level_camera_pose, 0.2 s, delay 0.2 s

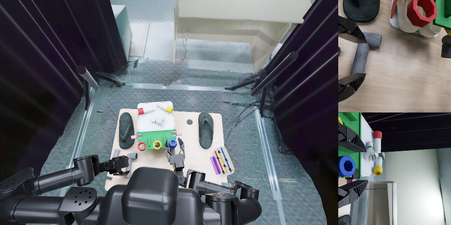R 35 1004 309, -17 0 99, 99 1 17, 63. L -250 1149 183, 42 89 19, 17 12 -98, 67. Camera 1233, 1 90 44, 100 -1 0
R509751327483500599599501517063 L438787296542589519517512402067

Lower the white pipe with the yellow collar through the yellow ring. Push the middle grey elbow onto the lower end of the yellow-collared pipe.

R510741340462500593593500538068 L433788297528596506503506400069
